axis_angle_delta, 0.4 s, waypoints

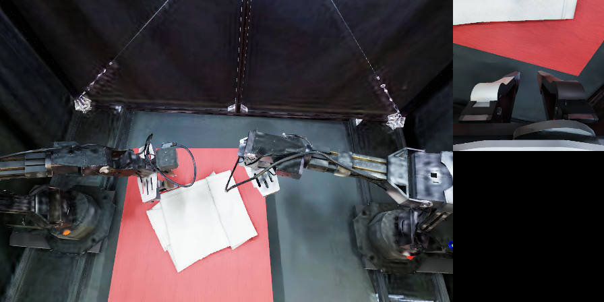R 112 -62 175, 10 -18 -98, 93 37 3, 22. L 102 178 133, 14 -53 -84, 97 26 0, 25. Camera -154 21 848, 45 1 -89, 6 -100 1

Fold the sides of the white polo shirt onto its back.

right position: 2.1 -0.4 -1.8; rotation: -0.21 0.14 -0.97 7.5; gripper: 2.2
left position: 0.0 0.0 0.0; rotation: 0.95 -0.25 0.19 0.1; gripper: 2.5
